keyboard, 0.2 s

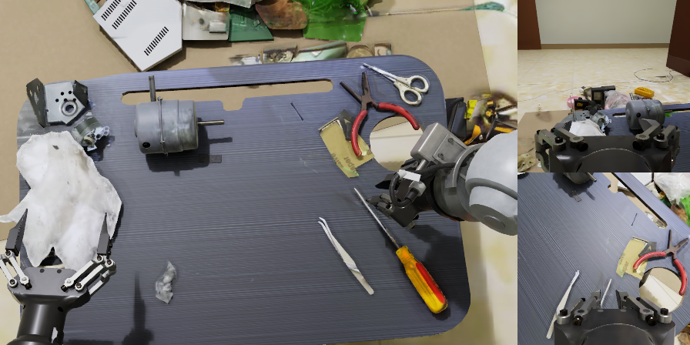R 152 1077 273, -34 92 19, 55 3 83, 22. L -237 1023 233, 6 30 95, 100 -3 -6, 97. Camera 1137, 0 96 27, 100 0 0

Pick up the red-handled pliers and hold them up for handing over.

R> d6 r2 w21 i1 q5 j1
